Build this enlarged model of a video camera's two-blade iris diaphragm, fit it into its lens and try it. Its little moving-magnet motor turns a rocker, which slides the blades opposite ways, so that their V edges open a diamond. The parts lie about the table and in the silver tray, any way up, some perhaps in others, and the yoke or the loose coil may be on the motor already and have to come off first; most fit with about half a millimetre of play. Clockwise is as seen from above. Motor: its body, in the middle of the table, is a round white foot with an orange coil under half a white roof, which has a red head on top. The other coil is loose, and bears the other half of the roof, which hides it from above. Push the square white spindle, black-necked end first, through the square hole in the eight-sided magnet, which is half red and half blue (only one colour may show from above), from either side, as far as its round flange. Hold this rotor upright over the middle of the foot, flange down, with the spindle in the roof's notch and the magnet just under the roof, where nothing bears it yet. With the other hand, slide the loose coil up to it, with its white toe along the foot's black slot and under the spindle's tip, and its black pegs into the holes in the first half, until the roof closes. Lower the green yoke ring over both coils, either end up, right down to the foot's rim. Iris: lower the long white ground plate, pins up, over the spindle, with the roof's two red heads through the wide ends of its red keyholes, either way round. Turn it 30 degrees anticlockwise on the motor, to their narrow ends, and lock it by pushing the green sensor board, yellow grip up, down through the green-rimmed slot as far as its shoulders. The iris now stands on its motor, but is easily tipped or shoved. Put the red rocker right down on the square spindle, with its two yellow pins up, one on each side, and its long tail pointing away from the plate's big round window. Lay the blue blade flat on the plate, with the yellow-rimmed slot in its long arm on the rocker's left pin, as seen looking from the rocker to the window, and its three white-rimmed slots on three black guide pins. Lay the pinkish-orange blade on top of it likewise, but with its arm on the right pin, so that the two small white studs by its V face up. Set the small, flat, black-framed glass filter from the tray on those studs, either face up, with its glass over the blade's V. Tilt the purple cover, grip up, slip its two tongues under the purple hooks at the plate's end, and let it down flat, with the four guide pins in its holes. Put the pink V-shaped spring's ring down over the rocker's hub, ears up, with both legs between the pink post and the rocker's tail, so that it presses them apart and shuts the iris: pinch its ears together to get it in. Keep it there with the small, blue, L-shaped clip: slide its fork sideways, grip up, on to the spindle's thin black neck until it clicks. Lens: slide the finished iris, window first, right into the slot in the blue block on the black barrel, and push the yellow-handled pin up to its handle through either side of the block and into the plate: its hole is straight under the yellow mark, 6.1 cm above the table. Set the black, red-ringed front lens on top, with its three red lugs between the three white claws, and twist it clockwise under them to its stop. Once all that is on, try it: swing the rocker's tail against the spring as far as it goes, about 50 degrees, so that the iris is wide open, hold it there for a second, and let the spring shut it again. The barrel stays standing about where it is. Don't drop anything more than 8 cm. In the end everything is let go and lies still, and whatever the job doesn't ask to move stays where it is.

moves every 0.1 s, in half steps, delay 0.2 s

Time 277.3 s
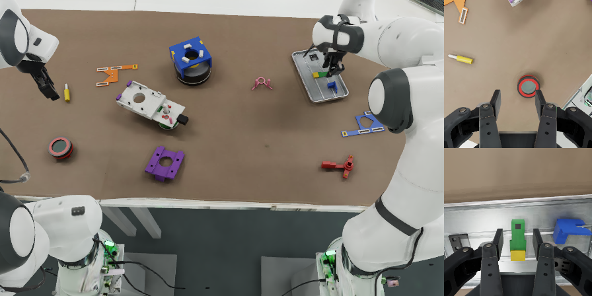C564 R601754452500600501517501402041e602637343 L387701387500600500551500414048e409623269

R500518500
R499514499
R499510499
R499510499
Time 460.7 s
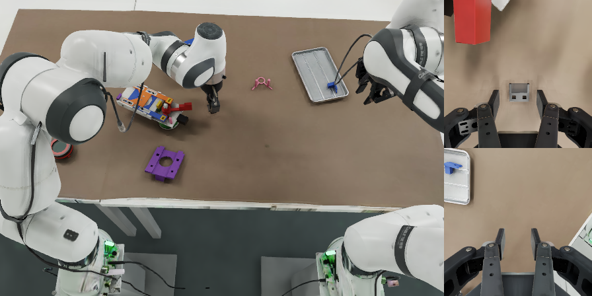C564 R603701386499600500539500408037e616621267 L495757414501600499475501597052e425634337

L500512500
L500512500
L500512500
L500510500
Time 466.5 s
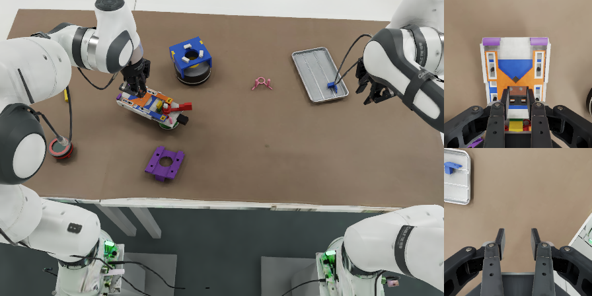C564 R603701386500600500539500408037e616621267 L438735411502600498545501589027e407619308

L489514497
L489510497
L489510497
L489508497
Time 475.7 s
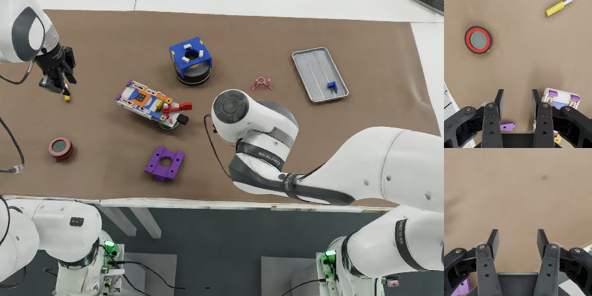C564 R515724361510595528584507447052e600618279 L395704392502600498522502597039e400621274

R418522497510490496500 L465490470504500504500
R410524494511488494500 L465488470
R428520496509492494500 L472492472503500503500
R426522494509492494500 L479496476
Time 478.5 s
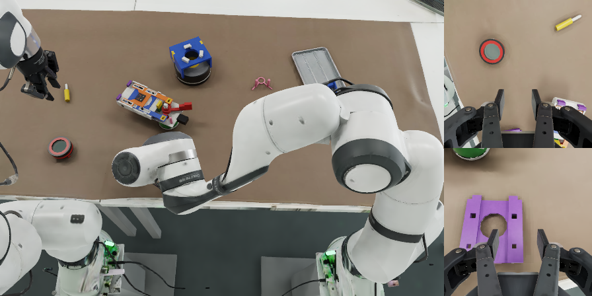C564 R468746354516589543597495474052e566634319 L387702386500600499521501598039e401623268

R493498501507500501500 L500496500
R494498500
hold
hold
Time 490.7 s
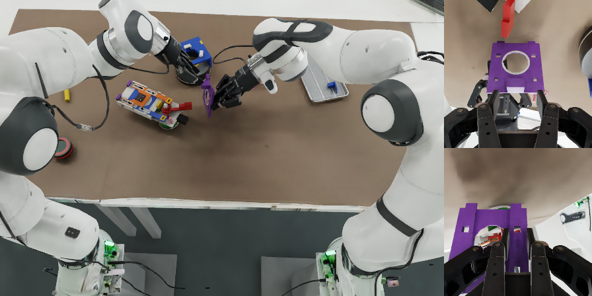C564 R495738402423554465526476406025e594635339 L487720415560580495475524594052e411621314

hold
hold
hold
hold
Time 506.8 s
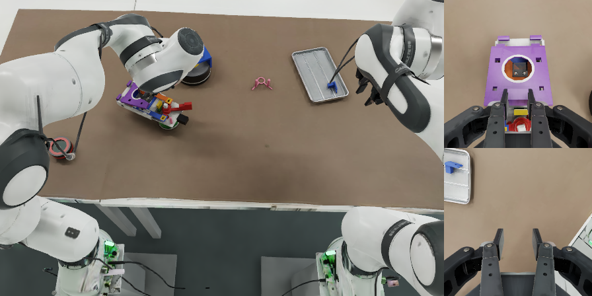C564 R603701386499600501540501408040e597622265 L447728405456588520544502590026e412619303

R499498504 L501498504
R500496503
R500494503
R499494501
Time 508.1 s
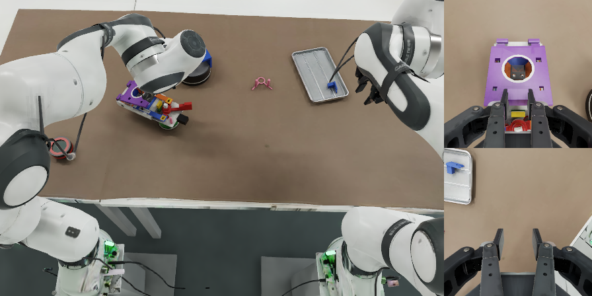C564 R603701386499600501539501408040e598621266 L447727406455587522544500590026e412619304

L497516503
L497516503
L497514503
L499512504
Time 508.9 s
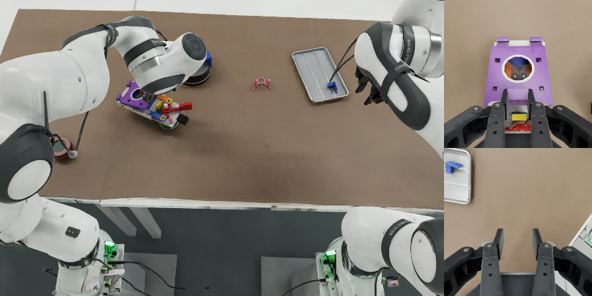C564 R603700386499600501539501408040e598621266 L446731406453586521543502590026e413620306

L501502504
L501502504
L503502503
hold
hold
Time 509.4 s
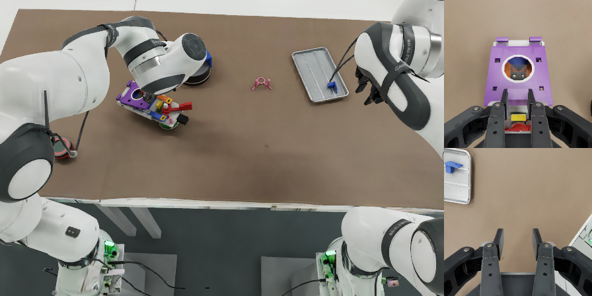C564 R603700386499600501539501408040e598621266 L446731407454586521543501590026e413620306

hold
L497502497
L497502497
L497502497
L497502497
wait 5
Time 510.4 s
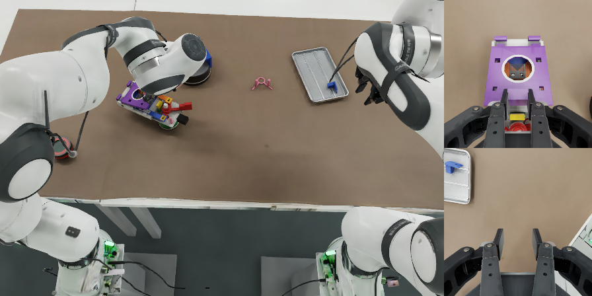C564 R603700386499600501539501408040e598621266 L446731407454586521544501590026e413620306

L497500500
L496500501
L494500503500500503490
L493500501
L494500503
L493502501501500504490
L494504503
L496506501501500507490
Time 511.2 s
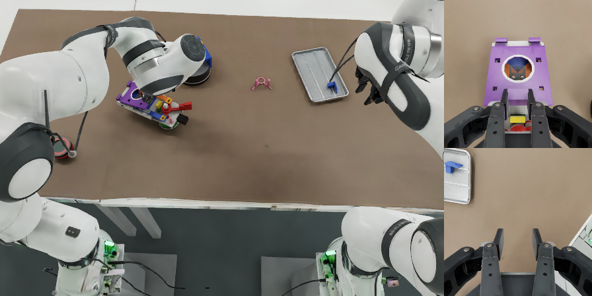C564 R603700386499600501539501408040e598621266 L445731407454586522544501590026e413620306

L499506501503500508490
L503508500504500510490
L506508500503500511490
L507508499503500511490
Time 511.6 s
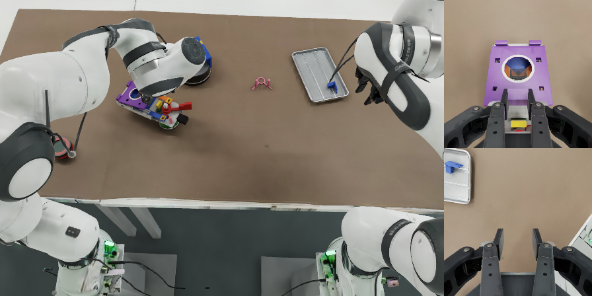C564 R603700386499600501539501408040e598621266 L444732407452585523544500590026e413620307

L507504499501500510490
L506502497500500508490
L506498497499500507490
L506496497
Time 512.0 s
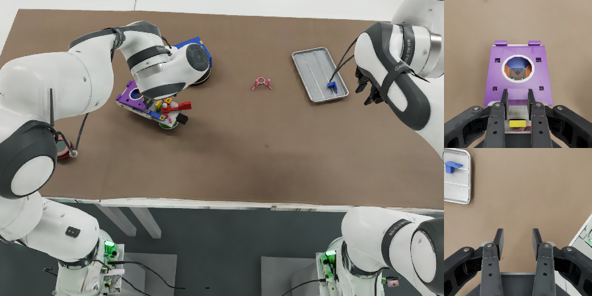C564 R603700386499600501539501408040e598621266 L444734408449583525544500590026e414620308

L507496496
L507496496
L507496499
L506498503
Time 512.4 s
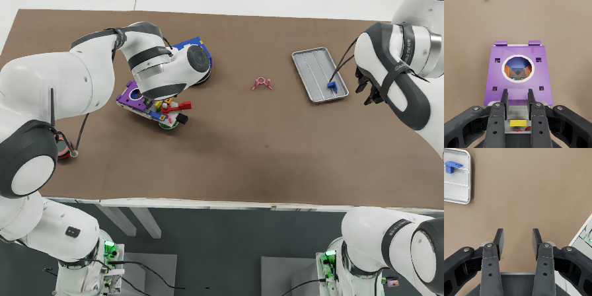C564 R603700386499600501539501408040e598621266 L444734407449582525544500590026e414620308

L504498504
L501500504
hold
hold
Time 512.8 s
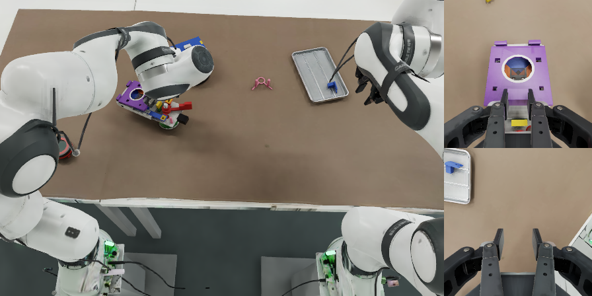C564 R603700386499600501539501408040e598621266 L445733407447581525544501590026e414620309

L500502500501500501490
L501504499504500504490
L501508499504500507490
L501510496506500509490
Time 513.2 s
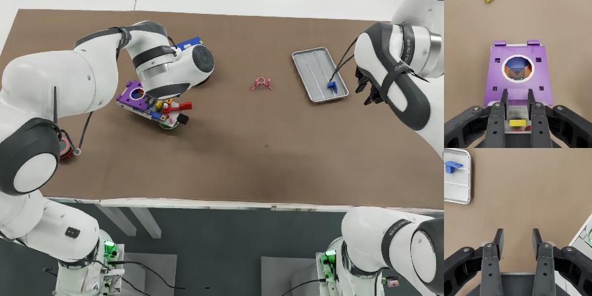C564 R602700386499600501539501408040e598621266 L445733407447581525544501590026e415620310

L501510496504500510490
L503510497503500508490
L503510497503500508490
L501510499503500508490
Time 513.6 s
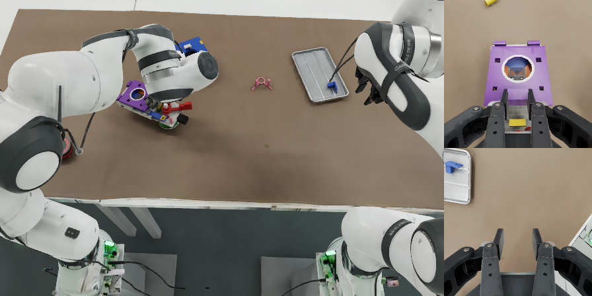C564 R602700386499600501539501408040e598621266 L445735407443578527544501590026e416621311

L501510499503500508490
L503510497503500508490
L503510497504500510490
L503510497504500510490
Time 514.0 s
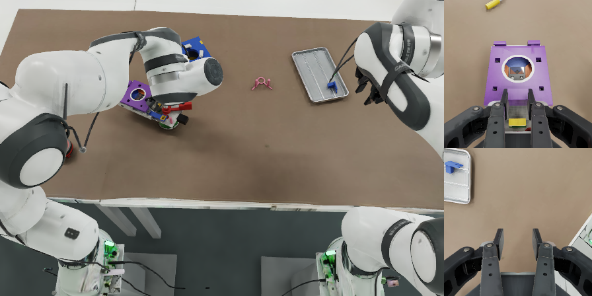C564 R602700386499600501539501408040e598621266 L446736407440575529544501590026e417622313

L503510497503500506490
L501506499
hold
hold
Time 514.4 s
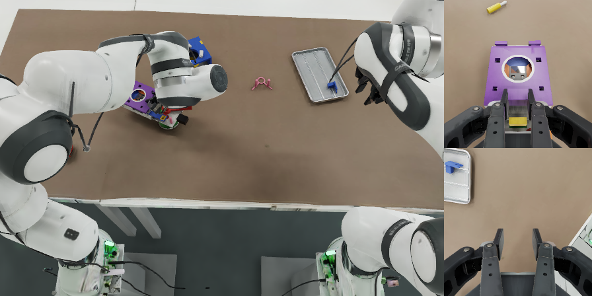C564 R602700386499600501539501408040e598621266 L446737407437571530544501590026e418622315

hold
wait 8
L501504499500500500514
L501504499500500500514
L501504499500500500514
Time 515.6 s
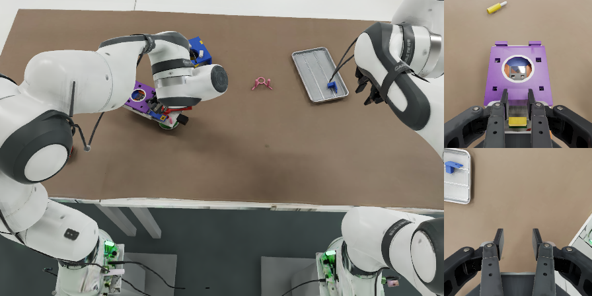C564 R603700386499600501539501408040e598621266 L446737407436571530544501590026e418622316

L501502499500500500508
hold
hold
hold
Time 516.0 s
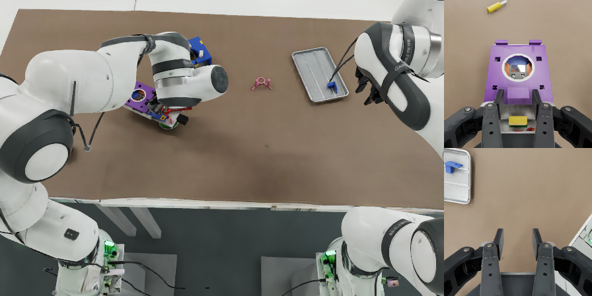C564 R603700386499600501539501408040e598621266 L446738407436571530544501590040e418623316

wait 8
L504492499
L510486496
L523472489
L533458482
L545446475497502500500
L555440470496506499500
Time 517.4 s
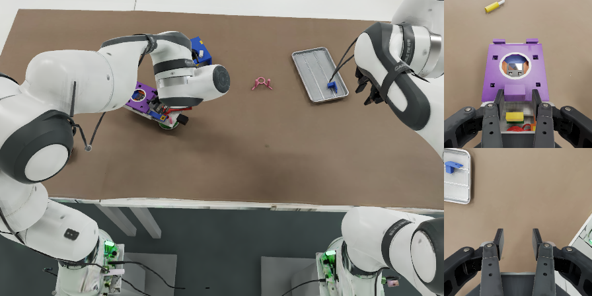C564 R603700386499600501539501408040e598621266 L448736407437571531545500590040e419623316

L569448476493514496500
L579458483490520496500
L582468489487524496500
L585484497486526497500
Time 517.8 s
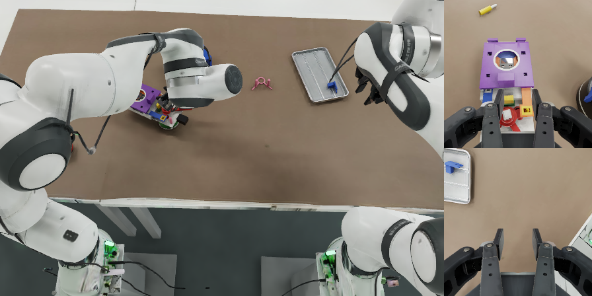C564 R603700386499600501539501408040e598621266 L458729406440571537550497587040e419622313

L588498506486528497500
L593510514486528497500
L573516514486522497500
L575522521489524500500
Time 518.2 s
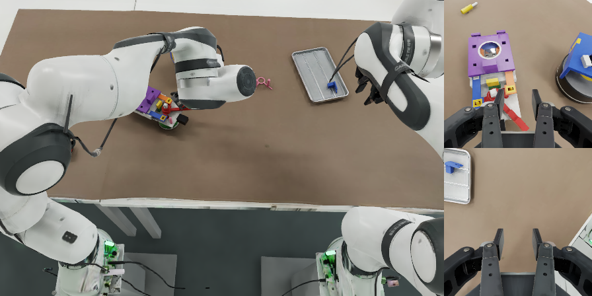C564 R603700386499600501539501408040e598621266 L471724406446572543561497579040e421622313

L581524530492528500500
L592524533492532500500
L573522526493526501500
L576524526493526501500
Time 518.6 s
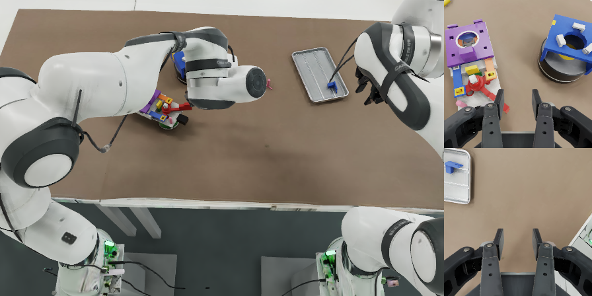C564 R603700386499600501539501408040e598621266 L482726409453574548570498572040e423624316

L581526530494528503500
L590528534494532503500
L573524528494526503500
L575528530494526503500
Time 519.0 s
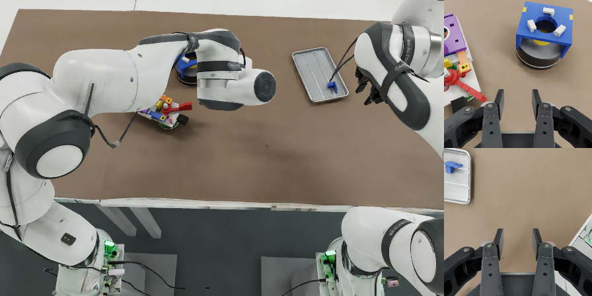C564 R603700386499600501539501408040e598621266 L493728412460575553579498562040e427627321

L579530531494528503500
L589530536497532503500
L572528530497526503500
L573532531497526503500
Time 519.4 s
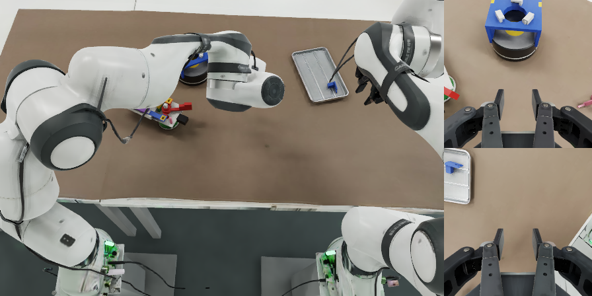C564 R603700386499600501539501408040e598621266 L505731416468575558586498551040e430630326

L579532534499528504500
L586534538500530506500
L569530533497524506500
L572536536499526507500
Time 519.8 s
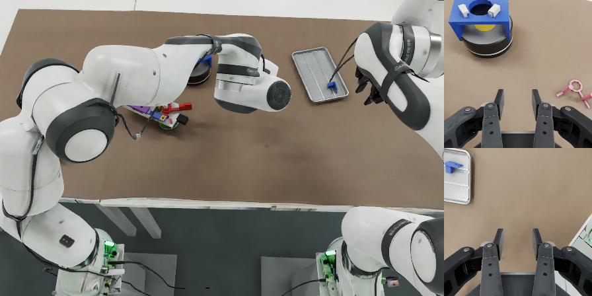C564 R603700386499600501539501408040e598621266 L516734419476574563592497539040e434634331

L576538543500528506500
L580540547503530506500
L565536540500524506500
L556536540501522507500
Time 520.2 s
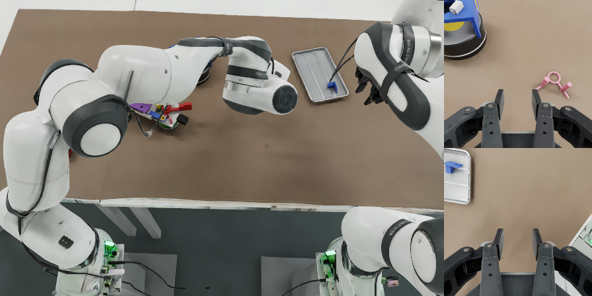C564 R603700386499600501539501408040e598621266 L527737423483573566596497528040e438639336

L548534540501520507500
L544530538503520506500
L538528535503518506500
L528522528500514506500
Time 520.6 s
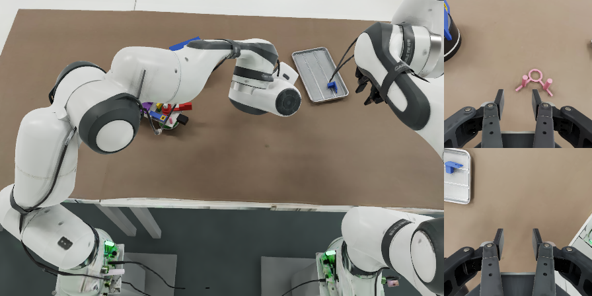C564 R603700386499600501539501408040e598621266 L535741427489572569598497518040e442644339

L521522527500512506500
L515520527500510506500
L513520527503510506500
L510522527503510506500
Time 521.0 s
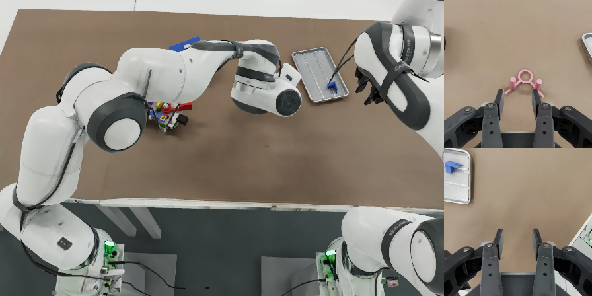C564 R603700386499600501539501408040e598621266 L539744430493571570599498513040e444648342

L511522525501512504500
L510522524500512506500
L507518521500510506500
L504514518500506506500
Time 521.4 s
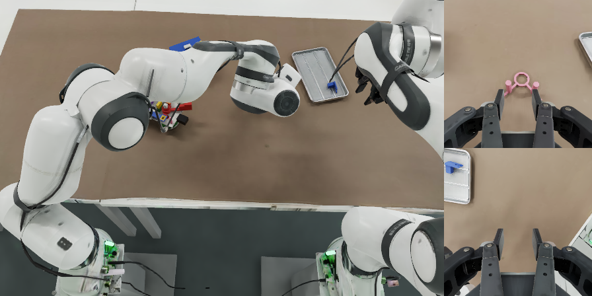C564 R603700386499600501539501408040e598621266 L540746432495570571600498509040e445649343

L504510516500506506500
L504508513500504506500
L504508513500504506500
L503508511500504506500
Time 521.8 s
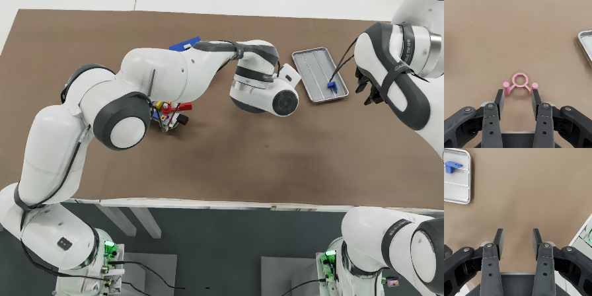C564 R603700386499600501539501408040e598621266 L540747433496570571600498508040e445650344

L501510510
L501508507
L503504503
hold
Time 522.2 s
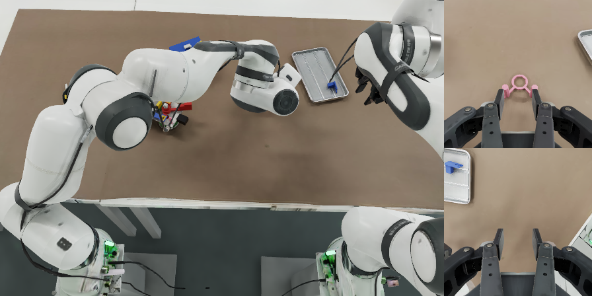C564 R603700386499600501539501408040e598621266 L540748435496570571600500506040e446651344

hold
hold
hold
L496500499
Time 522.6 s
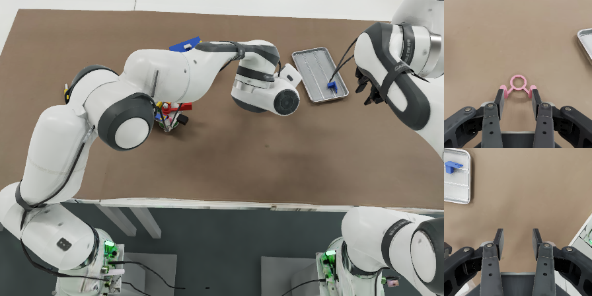C564 R603700386499600501539501408040e598621266 L541748435496570571600501506040e446652344

L497500497
L497500497
L497500497
L497500497
L497500497499500499538
L497500497499500499538
L497500497499500499537
L494500497500500500526
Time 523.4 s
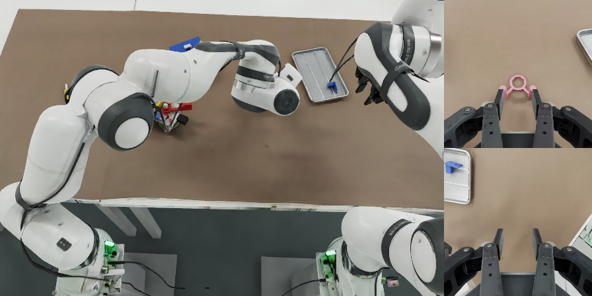C564 R603700386499600501539501408040e598621266 L541748435496570571600500506046e446652344

L494500497500500500514
L494500497
L494498497
L494498497
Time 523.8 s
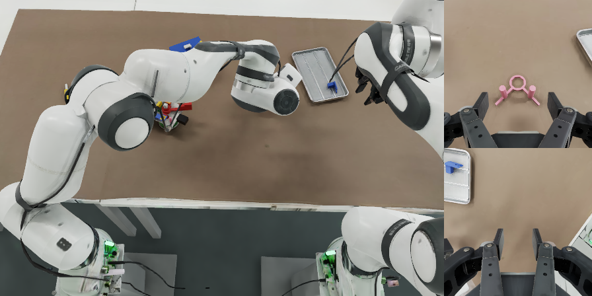C564 R603700386499600501539501408040e598621266 L541748435496570571600500505078e446652344

L496498499
L496496499
L497496500
hold
hold
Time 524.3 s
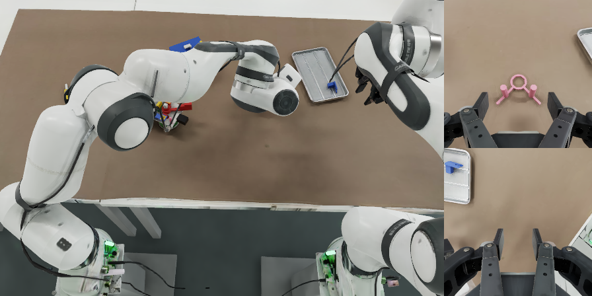C564 R603700386499600501539501408040e598621266 L541748435496570571600500505078e446651344

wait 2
L500512508
L501518516
L503520517
L506524520
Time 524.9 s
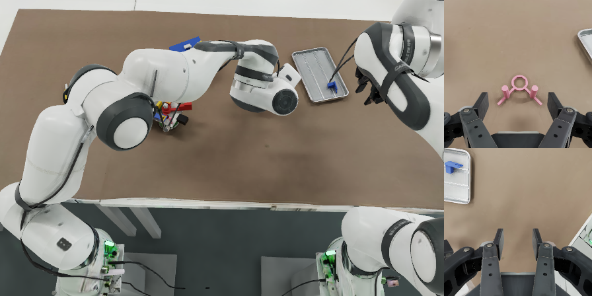C564 R603700386499600501539501408040e598621266 L540748435496570571600501505078e446651344

L508526520
L510526521
L514522520
L515520521
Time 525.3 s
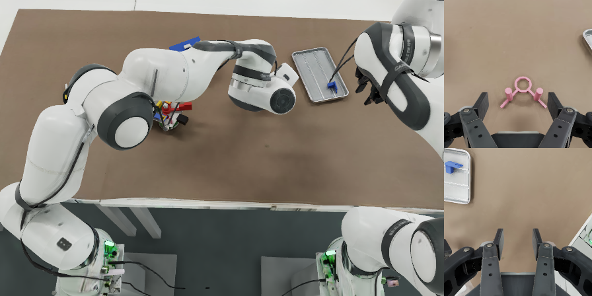C564 R603700386499600501539501408040e598621266 L539750437496570571600501506078e446652345

L518520524
L518520527
L520518526
L520514523
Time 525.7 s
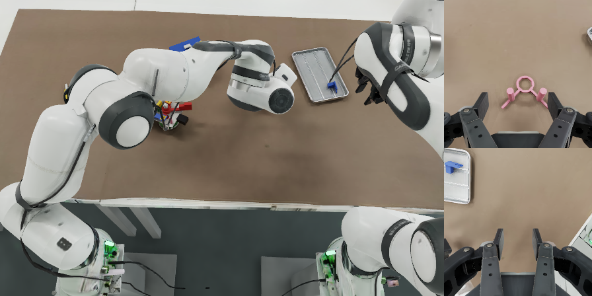C564 R603700386499600501539501408040e598621266 L538751437495571570600501506078e446652345

L520510520
L520508517
L520508517
L520508517
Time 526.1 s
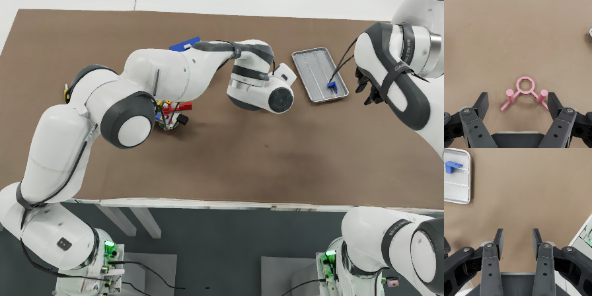C564 R603700386499600501539501408040e598621266 L538752438495571570600501506078e446653346

L518508516
L516508510
L511504503
L507500499
